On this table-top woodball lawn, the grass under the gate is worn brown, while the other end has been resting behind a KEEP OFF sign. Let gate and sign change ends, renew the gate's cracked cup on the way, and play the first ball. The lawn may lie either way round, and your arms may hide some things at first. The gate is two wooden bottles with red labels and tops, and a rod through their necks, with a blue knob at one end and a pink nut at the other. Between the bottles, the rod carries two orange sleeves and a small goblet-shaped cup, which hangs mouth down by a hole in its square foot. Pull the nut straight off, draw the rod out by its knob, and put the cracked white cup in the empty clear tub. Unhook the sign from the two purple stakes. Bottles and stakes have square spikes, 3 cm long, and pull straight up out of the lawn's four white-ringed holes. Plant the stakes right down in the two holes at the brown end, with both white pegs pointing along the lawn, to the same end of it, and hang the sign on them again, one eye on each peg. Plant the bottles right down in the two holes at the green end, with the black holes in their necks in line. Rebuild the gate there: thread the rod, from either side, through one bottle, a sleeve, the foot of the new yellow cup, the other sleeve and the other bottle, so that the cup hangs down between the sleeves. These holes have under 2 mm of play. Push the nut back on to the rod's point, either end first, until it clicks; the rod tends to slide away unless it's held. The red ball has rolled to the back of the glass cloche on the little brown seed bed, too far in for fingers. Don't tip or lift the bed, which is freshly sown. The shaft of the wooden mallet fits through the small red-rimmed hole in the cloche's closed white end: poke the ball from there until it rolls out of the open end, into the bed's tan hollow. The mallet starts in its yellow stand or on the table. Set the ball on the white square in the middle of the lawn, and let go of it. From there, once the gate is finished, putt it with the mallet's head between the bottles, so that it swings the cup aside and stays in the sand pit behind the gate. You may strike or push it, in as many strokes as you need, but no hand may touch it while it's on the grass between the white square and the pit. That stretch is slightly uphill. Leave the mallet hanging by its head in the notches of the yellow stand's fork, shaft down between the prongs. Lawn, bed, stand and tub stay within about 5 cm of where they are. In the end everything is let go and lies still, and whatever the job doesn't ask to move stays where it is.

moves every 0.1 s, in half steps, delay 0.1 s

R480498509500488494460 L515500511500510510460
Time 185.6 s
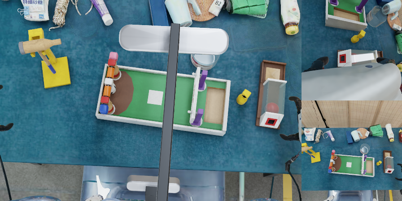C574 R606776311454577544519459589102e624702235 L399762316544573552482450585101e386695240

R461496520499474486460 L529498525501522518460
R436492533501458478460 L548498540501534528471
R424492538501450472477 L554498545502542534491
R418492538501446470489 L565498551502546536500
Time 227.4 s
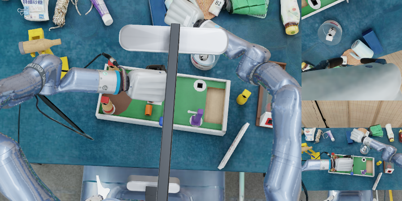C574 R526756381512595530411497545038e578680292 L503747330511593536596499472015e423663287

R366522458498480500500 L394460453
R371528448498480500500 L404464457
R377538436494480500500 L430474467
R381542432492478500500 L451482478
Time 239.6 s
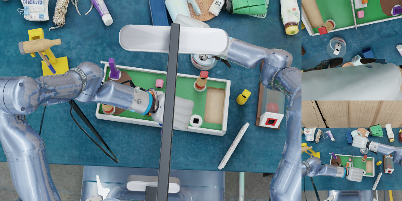C574 R526753362500599517405495532037e583671287 L514762304489599488597508477015e441662293

R378550460486490503500 L380506464500508510490
R381550450484490503500 L382506466502508510490
R385546443484490503500 L392506471504506510490
R387544437484488503500 L405504473504504508490
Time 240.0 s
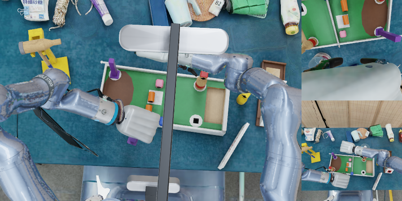C574 R503762354498600507404496527037e572676293 L490764297482598490595515471015e431657287

R390538427482488501500 L431502479504504506490
R396532419482490501500 L453502486
R402524415482488501500 L480500493
R408522410480488501500 L492500496
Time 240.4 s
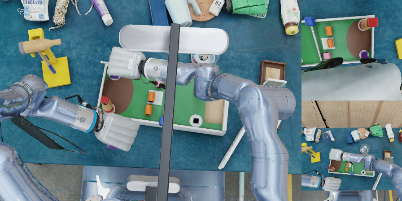C574 R483769340497600494402498521037e562680295 L478765294478597493593519469015e426655283

R429522429488490501500
R445524445490494500500
R470538463492496498500
R483546479
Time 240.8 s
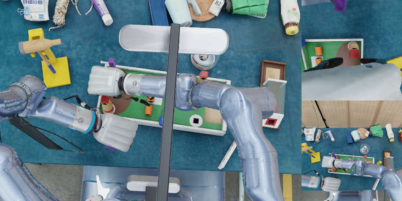C574 R470774328497599485401499515037e555683295 L477765293478597493593519469015e426655282

R494540490
R498532492
R496516496500502502460
R498506498500502502460
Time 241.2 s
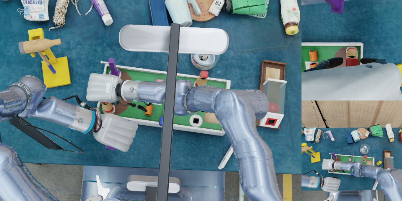C574 R469781326498599485401500514030e553689296 L477765293478597493593519469015e426655282

R498500496498500500483
R498500494498500500483
R496500494500498500483
R496500494
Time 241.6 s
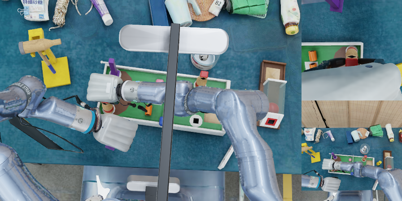C574 R469781326497599485401499515024e553690296 L477764293478597493593519469015e426654282

R498500496
R498500496
R496500496
R496500496
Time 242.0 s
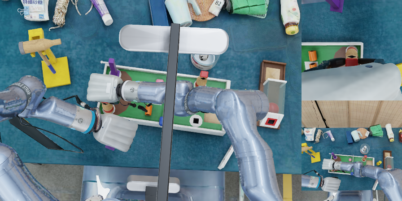C574 R469781326497599485401499515024e553690296 L477764293478597493593519469015e426654282

R496500496
R496500496
R496500496
R498500496
R498500494
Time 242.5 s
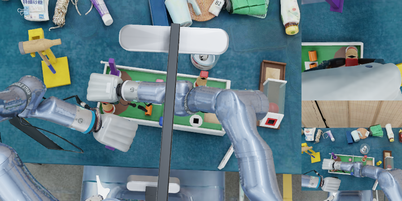C574 R469781326497599485401499515024e553689296 L477764293478597493593519469015e426654282

R496500496
R496502496
R498500496
R498500496
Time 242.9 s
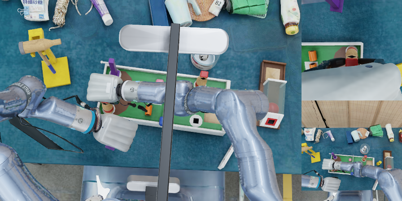C574 R469781326497599485401499515024e553689296 L477764293478597493593519469015e426654282

R498500496
R498478496 L496470494500498498490
R496456496 L489442487498498496490
R498438496 L483408479498496492490
R498432496 L477388473496494490490
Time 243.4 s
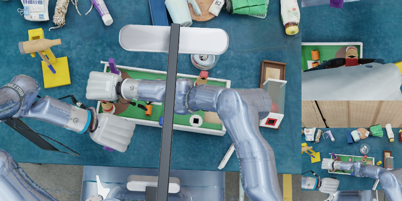C574 R469776326497599484401500515024e554685296 L476756291480598491594516471015e424650276

R518446499 L465386480497494488490
R540464502 L453396488499494486490
R582480500 L446426505497492488490
R608484499 L447450515498492490490
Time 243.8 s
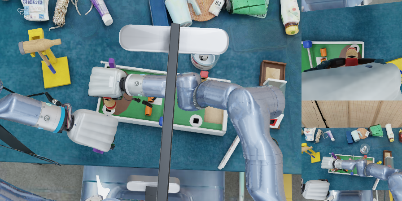C574 R475766325497599485401499514024e559676293 L468735288489599488597507475015e420643260

R626488498498502500490 L454488536500492492490
R628486496 L460514552500492492490
R630488492 L479548571500490494490
R630492488 L498568582502492494490
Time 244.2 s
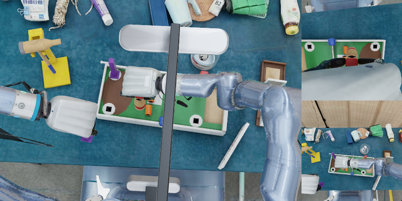C574 R499764324497599484401499514024e574670290 L459734297495599488598502480015e419646265

R627496482 L516582585502494496490
R625500478 L528586587502494498490
R619504474 L536584582502494498490
R613508475 L540582580
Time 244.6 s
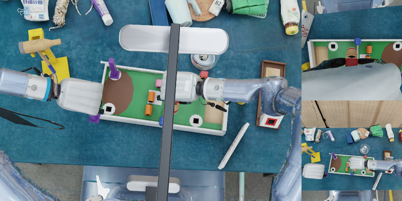C574 R524764320497599484401499514024e587667284 L462750314498599489599501484015e419659281

R585514480 L533570562502498500490
R564518489 L526560545502498500490
R530526493 L513548523
R512534497 L506542510
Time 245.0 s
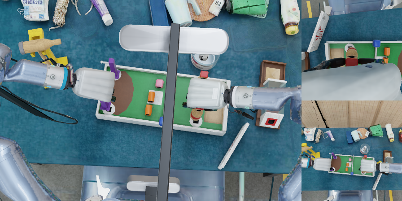C574 R540767317497599484401499515024e594669280 L467763325498600491599501486015e421671291

R498522498 L504524502
R496508502 L504508502
R496500504 L504500504
L502500504
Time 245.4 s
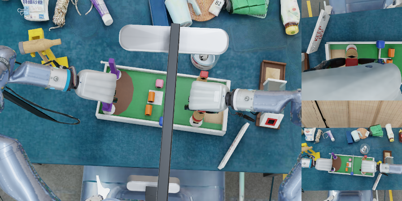C574 R541771316497599484401500515024e595672281 L468768325498600491599501486015e421675293

hold
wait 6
R502504498500498498490 L500504498500496500490
R504510496 L498508498500492502490
R502516496 L498514498
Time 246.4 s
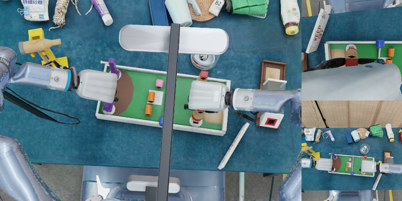C574 R541771316497599484401499514024e595672281 L468768325498600491599501488015e421675293

R502520498 L498516502
R502524498 L498522500
R500524500 L498524500
R500522500 L500522500
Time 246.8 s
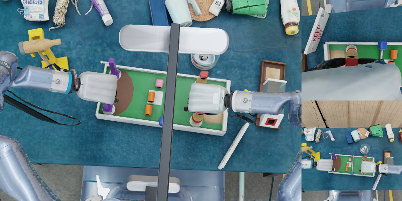C574 R541775316498599484401500514024e595675283 L468772325498600491599501490015e421676293

R500518502 L500518498
R500510502 L498512498
R500510500 L498512500
R500512500 L500514500
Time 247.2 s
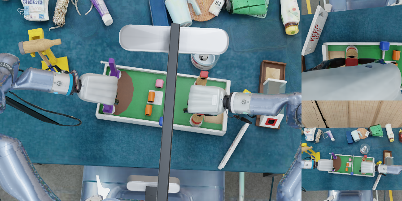C574 R541778316498599484401500514024e595678284 L468775326498600491599501490015e421679294

R502514502 L500516498
R502510502 L498510498
R500504502 L498506498
hold
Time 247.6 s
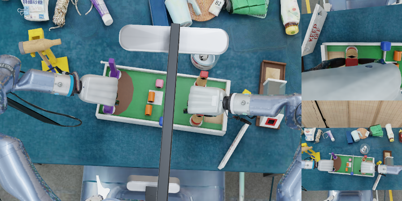C574 R541780316497599484401500514024e595680284 L468777326498600491599501490015e421681295

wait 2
R500502500502500498526 L500502500500502500527
R500502500502500498526 L500500500500502500527
R502502502500502498520 L498500498500500500516
R500500498500500500505 L498500498500500500505
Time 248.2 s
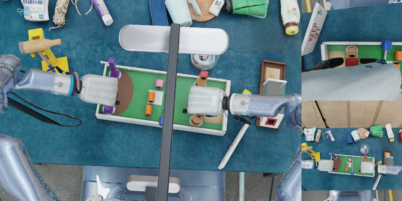C574 R541781316498599485401501514036e595679284 L468777326498600491599501489028e421681295

hold
hold
hold
R500478500 L500478502
R500456506 L500456504
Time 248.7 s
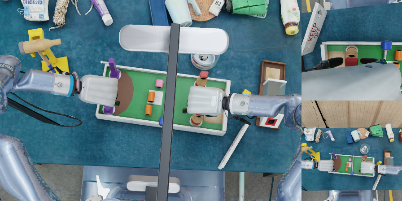C574 R541780316498599485401501514037e595679284 L468777325498600491599501489029e421681295

R507452514500502500506 L510452504
R513460513502504500506 L516462501502504498500
R539488524504512498505 L546488492502510496500
R558506533504520498500 L575506484504514494500
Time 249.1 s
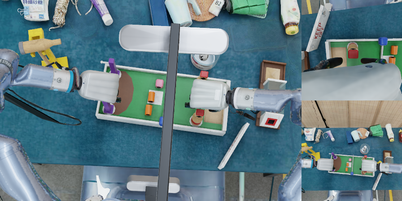C574 R543772319498599485401500517039e596674281 L471769326499600492599500487029e422676294

R588528544508532496500 L605518473506518490500
R604538547510538496500 L617522470508520490500
R612546543508538496500 L623526468508520490500
R608548541510536496500 L623526468510518490500
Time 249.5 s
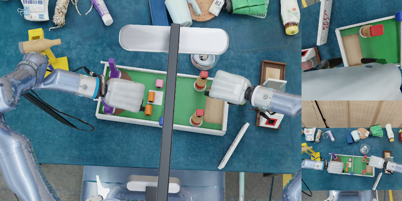C574 R561778327498600492407501537040e602678278 L491773321504600497597495474029e428679297

R592542536510532496500 L623526466510516490500
R576536530508528496500 L622526464512514491500
R551524524506518498500 L622526464512514491500
R537516516504512498500 L620526464512514491500
